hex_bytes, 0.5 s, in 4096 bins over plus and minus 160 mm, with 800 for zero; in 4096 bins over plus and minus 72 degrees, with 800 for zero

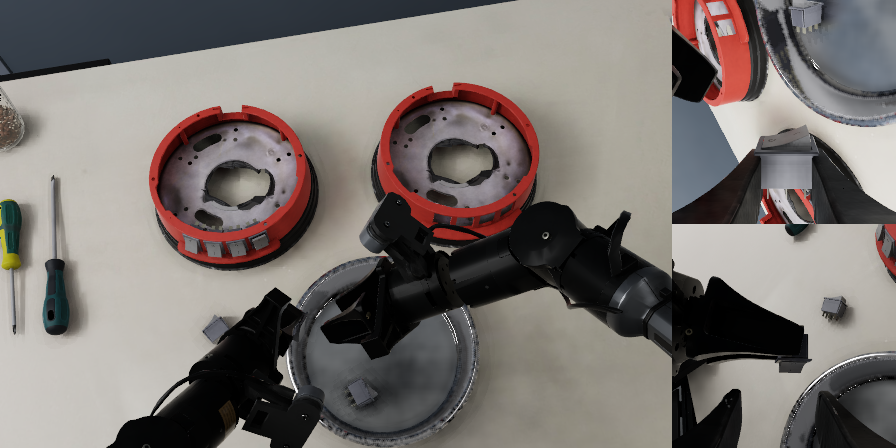R -24 662 206, -82 56 -11, 29 57 77, 40. L -84 693 207, 40 64 65, -43 76 -48, 26. Camera 852, -4 90 43, 100 4 0

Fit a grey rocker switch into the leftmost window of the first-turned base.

81380C7FE7FC8007FF9788457857FE81280F820FFF
